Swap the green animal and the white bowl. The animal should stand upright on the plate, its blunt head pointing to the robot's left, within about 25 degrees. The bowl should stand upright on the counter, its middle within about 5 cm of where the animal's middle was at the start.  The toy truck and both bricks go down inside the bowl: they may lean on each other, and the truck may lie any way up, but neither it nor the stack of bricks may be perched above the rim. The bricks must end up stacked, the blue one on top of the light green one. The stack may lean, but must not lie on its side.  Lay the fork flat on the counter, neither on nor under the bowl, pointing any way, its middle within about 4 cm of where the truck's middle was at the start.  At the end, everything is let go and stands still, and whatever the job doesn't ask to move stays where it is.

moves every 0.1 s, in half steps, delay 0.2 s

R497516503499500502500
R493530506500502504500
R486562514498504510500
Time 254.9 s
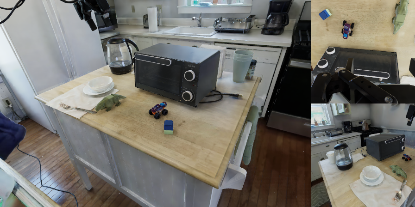C532 R451524411528596506424518562088e368443308

R479586522500504513500
R473618532499506519500
R466640539500508522500
R464654544499510525500
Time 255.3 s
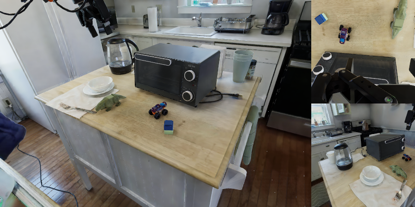C532 R449534412523597504424516563088e372443312

R463660546499512525500
R463658546499512525500
R465656547499512525500
R470638540499510521500
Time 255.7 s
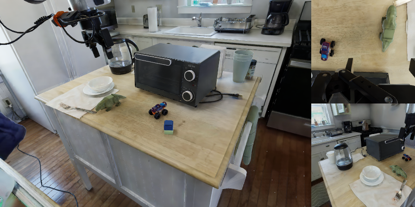C532 R445554417512599501424508565088e379443322

R476622536500510517500
R487590529500508511500
R493564525502506507500
R499534521503506503500
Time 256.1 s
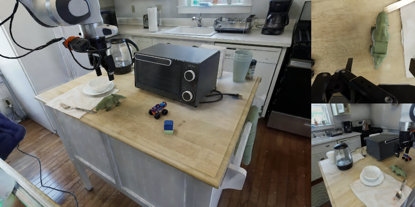C532 R440578420501600499426502567088e389446335

R497512518504506501500
R498500516504506501500
R497494514
R497494514
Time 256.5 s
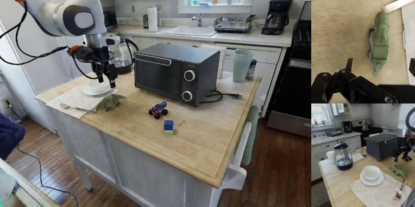C532 R440583421500600499426501568088e392448339

R496496511
R496496509
R498498506
hold
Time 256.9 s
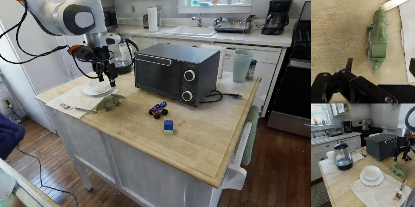C532 R440582423499600500427500569088e392448339

hold
hold
hold
R501516503500500500483
R502532507500500500483
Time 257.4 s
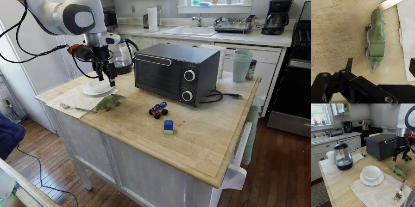C532 R440582423499600500428500569088e392448340

R503560510500502500487
R503584514
R503592510
R504590506
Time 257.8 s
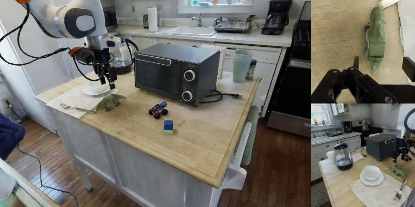C532 R440586424499600501429499570071e393449342

R507574505
R509558504
R512538502
R513526500
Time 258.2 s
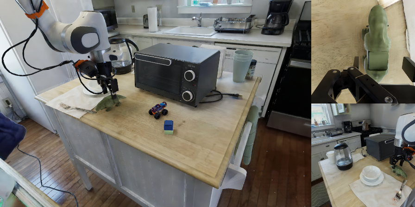C532 R439600425498600501429498571071e399454349

R511512498
R511506498
R512502496498498495460
R510502495498498495460
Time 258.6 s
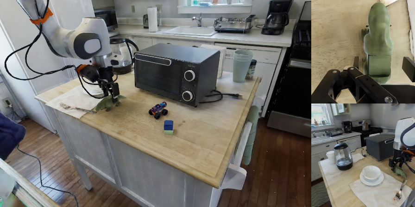C532 R439603426498600501429498571071e400456352

R510502495498498495460
R508502495497498497460
R508502497497498497460
R505502498499500497460
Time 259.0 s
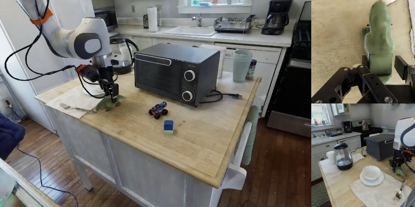C532 R440603425499600501429499571040e400456352

R503502497498500499460
R501502498500500500460
hold
hold
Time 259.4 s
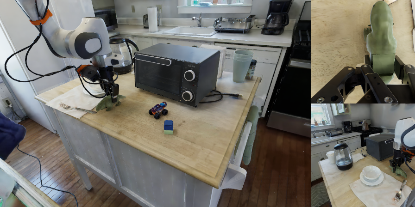C532 R440603425500600500429500570040e399455352

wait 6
R499484497
R496468499
R469448508500514500490
R441430516500528500490
R392424530499546502490
R353424539497560501490
R326436541497570501490
R317448538499574502490
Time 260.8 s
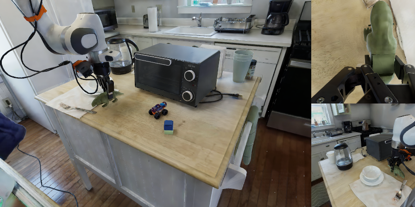C532 R434598430501600501441500580040e396454351

R320464535499576502490
R328476531497578501490
R340486527497576501490
R350492529496572500490
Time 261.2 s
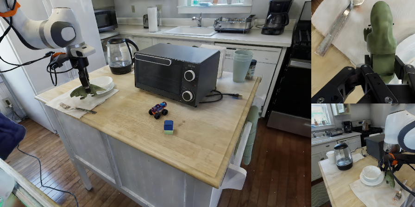C532 R404594440500600502479498598040e387452351

R381504526496558500490
R408516523496546500490
R449528517496530500490
R477534510496518500490
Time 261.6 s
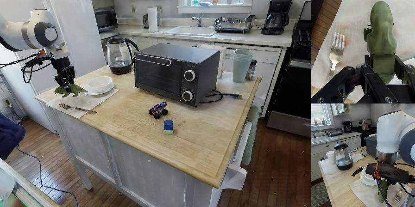C532 R383595444500600501510499599040e381453354

R495528509498508499490
R498518510
R498508510
R496500511
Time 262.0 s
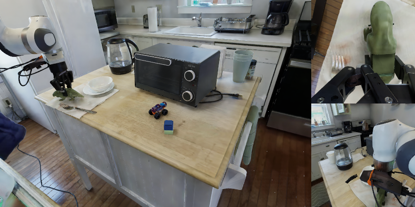C532 R381601444500600499517501599040e381455358

R495496509
R495498509
R495498507502502501528
R495496507502502501528
